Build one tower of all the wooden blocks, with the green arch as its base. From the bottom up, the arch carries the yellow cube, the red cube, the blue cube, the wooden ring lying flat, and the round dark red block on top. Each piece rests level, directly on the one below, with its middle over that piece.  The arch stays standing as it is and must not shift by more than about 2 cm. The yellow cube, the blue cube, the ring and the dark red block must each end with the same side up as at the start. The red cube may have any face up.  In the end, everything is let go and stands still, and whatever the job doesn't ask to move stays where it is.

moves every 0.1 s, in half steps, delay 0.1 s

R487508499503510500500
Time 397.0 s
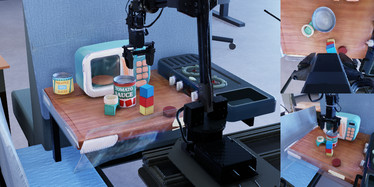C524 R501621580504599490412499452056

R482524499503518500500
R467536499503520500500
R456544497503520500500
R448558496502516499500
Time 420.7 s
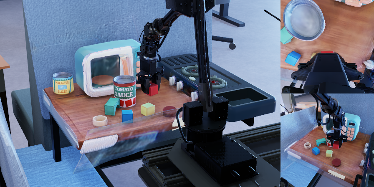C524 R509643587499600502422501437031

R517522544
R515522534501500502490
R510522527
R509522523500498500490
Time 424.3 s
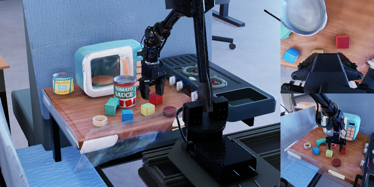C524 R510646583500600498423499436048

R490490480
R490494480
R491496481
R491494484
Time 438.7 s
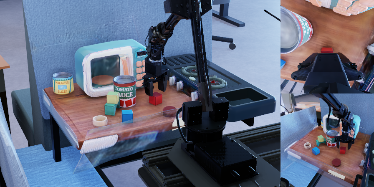C524 R513649596499600503427501432047

R502520496
R502518496
R500516497
R499516498
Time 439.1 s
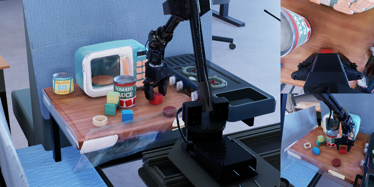C524 R513652596499600503427501432047

R500512497
R499508496
R500504497500500500472
R500502497500500500472
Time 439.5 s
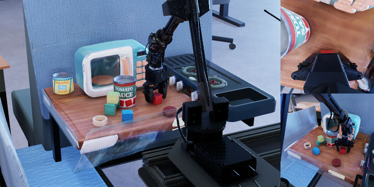C524 R513654596499600503427501432042

R500502497498502501484
R499502498498500501490
R500502497500500500490
R500500497499500498490
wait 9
R498486501
R500468500
R498444501501516502490
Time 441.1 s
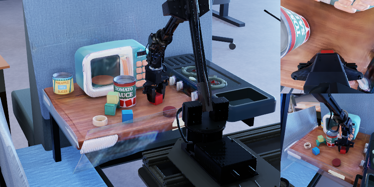C524 R514654596499600502427501432030

R494424502503532500490
R481398504508536501490
R471382504511536502490
R449392495512536503490
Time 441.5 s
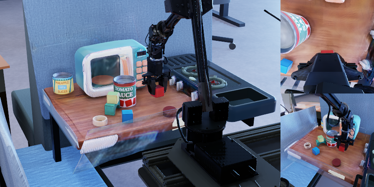C524 R514644592501600495413499452030

R429402484512532503490
R421430476510526503490
R421452473508522504490
R432466475507516503490
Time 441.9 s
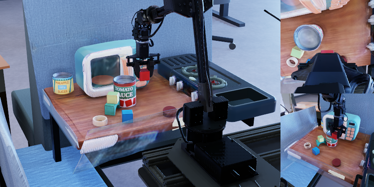C524 R502632588501600497403500476030

R434480477507518503490
R431490476508524504490
R440492479507518503490
R451502484505516504490
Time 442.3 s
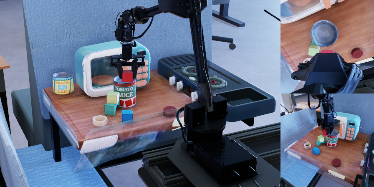C524 R491631583501600497400500494030

R457510489505518504490
R466512490504518502490
R475512493503510500490
R482512496501512502490
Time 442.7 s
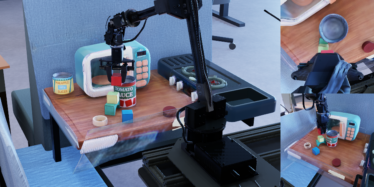C524 R485632580499600499400499508030

R487514499501516502490
R491512501503514500490
R490510500503512500490
R491508501503510500490
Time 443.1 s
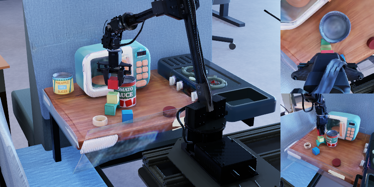C524 R483635580499600500402499519030

R493510500
R496510501
R496506501
hold
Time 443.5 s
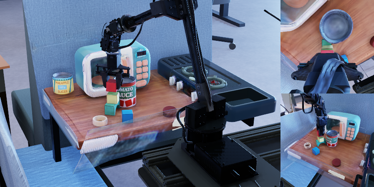C524 R482637580499600500402499522030

hold
R500498503
hold
hold
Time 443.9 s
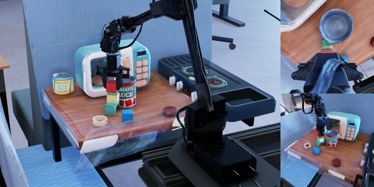C524 R482637580499600500402499522030

hold
R500502503
R505508506
R507512507
R511512505
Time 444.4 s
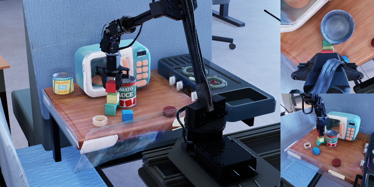C524 R481638580498600501402498522030

R507508503
R505506504
R502504503
R503504500
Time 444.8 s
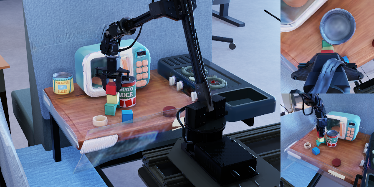C524 R482639580498600501402498522030

R503504500500500500519
R503502500500500500519
R504502502500500500512
hold
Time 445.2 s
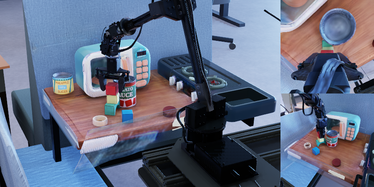C524 R482640580498600501402498522047

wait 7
R500482500
R501462502
R500434500500494500500
R500410500501488502500
R508412484507488507500
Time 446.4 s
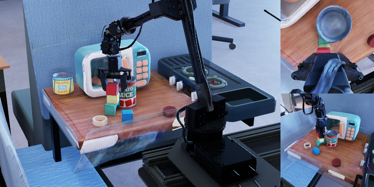C524 R483637579503600496402503518047

R521430460507488507500
R523446454505490506500
R522488455504490505500
R523520456505490504500
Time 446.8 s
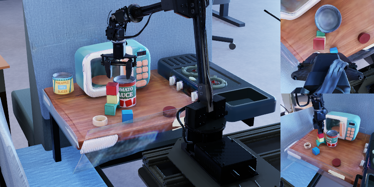C524 R488627573500600499401500511047

R522536455502490503500
R515536467502488503500
R506534481504488502500
R501528487504490502500
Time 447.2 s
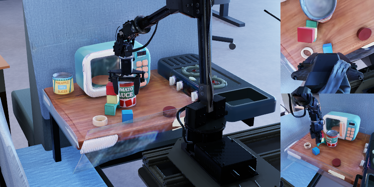C524 R493636566500600498400500505047

R500516490502492503500
R500514493501492502500
R496518495501492502500
R498518497501492502500
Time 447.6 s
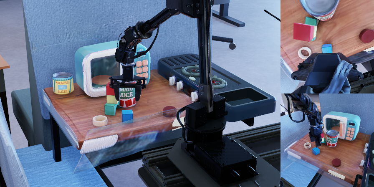C524 R493640565498600501400498500047

R498518494500494500500
R499516496499494498500
R498510497
R498510497
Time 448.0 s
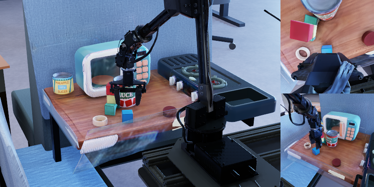C524 R493643565498600501400498496047

R498512497
R498514497
R498508497
R498504497
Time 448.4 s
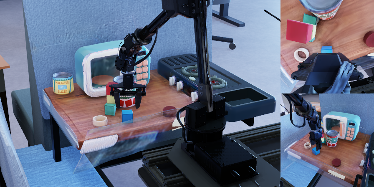C524 R493646565498600501400498496047

R498500497
R496500498
hold
R496500498
R498500497
hold
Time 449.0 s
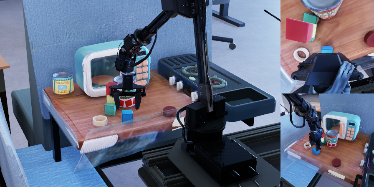C524 R493646565498600501400498495047

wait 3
R502508503
R505514504
R507522503
R507524503
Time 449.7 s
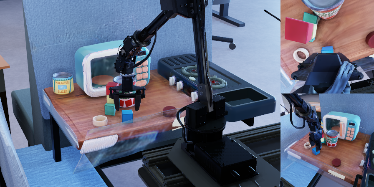C524 R493648565498600501400498494047

R504522502
R506518501
R504516502
R503516500
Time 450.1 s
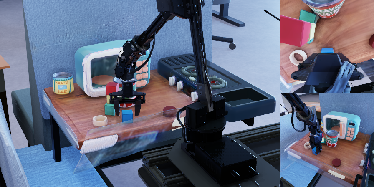C524 R493652565498600501400498494047

R503516500
R503512500
R503508500
R501504502500502500472
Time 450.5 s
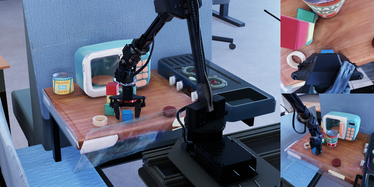C524 R493654565498600501400498494047

R501502502500502500472
R503500500500502500484
R501500502500502500490
R501500502500500500490
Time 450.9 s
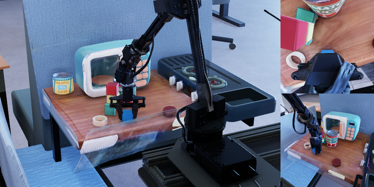C524 R493655565499600501400499494030

R501498502500500500490
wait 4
R501482502
R501464502
R500436503
R497412507504502505490
R485386521509502509490
R478374528509500509490
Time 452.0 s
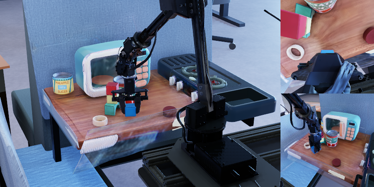C524 R495646563503600496400503494030

R462392547509500509490
R453412564507500507490
R455448560504502505490
R464484546
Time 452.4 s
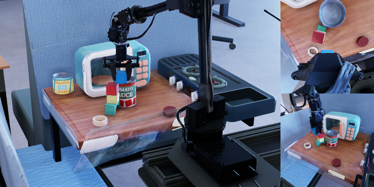C524 R487625572499600502400499493030

R476504532
R483502525
R487506517
R491510511
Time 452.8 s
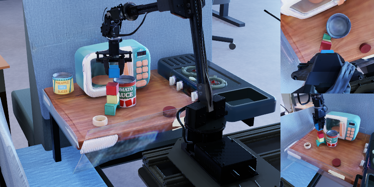C524 R483626578499600501400499494030

R491512509
R491510509
R491508509
R493508507
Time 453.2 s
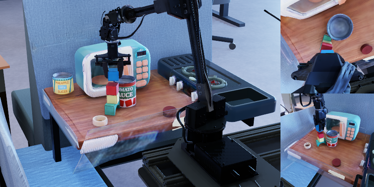C524 R482628579501600500400501494030

R494510505
R496506505
R497500502
R497498502
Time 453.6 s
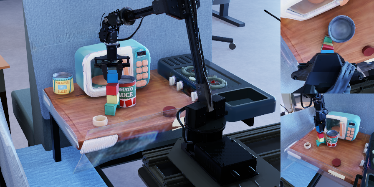C524 R482630580500600500400500493030

R497498502
hold
R497498502
hold
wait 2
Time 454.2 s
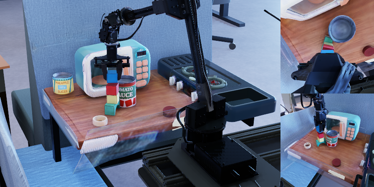C524 R482630580500600500400500494030

hold
R500504500
R502510499
R503514498
R503514498
R505512496
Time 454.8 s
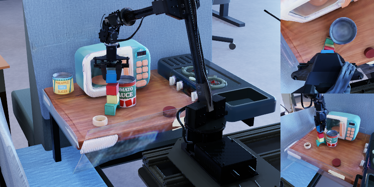C524 R481631581498600502400498494030

R505512496
R502508496
R502504496
R502504496499498498519
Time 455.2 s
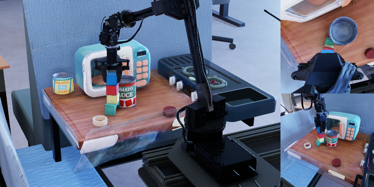C524 R481632581498600502400498494030

R502504496499498498519
R503502498500500500512
R502502496
hold
